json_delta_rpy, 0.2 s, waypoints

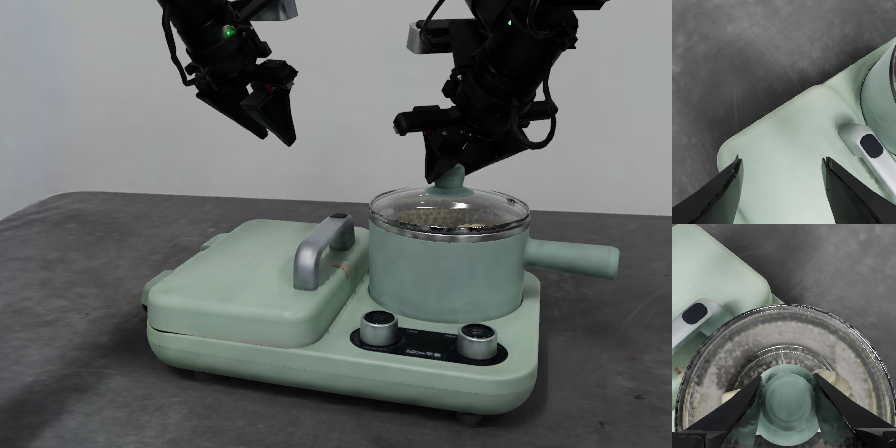R 341 -73 181, 51 36 -78, 58 -81 1, 30. L 388 115 206, 43 -35 -83, -63 -78 0, 45. Camera -332 -79 337, 94 16 -30, 17 -99 0

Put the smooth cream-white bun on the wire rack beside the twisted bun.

{"right": {"position": {"x": 0.1, "y": -0.7, "z": -2.5}, "rotation": {"roll": -0.3, "pitch": 0.4, "yaw": 0.1}, "grip": 0.00}, "left": {"position": {"x": 0.0, "y": -0.1, "z": -0.1}}}
